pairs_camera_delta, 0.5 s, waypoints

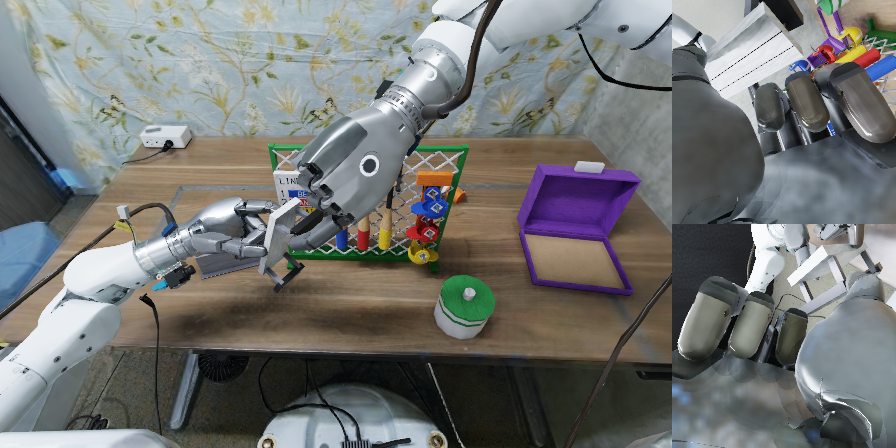R -37 -8 429, -64 25 73, 56 -50 66, 53, tips -59 -129 237, -59 -197 238, -22 -139 139, -2 -145 134, 13 -153 126. L -89 26 491, 83 39 -41, 56 -50 66, 46, tips -56 143 219, -58 204 220, -21 151 135, -3 156 125, 14 163 110. Camera 630, -2 -69 -73

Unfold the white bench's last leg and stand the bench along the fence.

R: position x=+0 y=+1 z=-1 rotation rx=-0.1 ry=+0.0 rz=-0.1 grip=+22 thumb thumb_x=-5 thumb_y=+10 thumb_z=+0 index index_x=-5 index_y=-11 index_z=-1 | L: position x=-1 y=+0 z=+0 rotation rx=+0.0 ry=+0.0 rz=-0.3 grip=-46 thumb thumb_x=+0 thumb_y=+0 thumb_z=+0 index index_x=+0 index_y=+0 index_z=+0 ring ring_x=+0 ring_y=+0 ring_z=+0
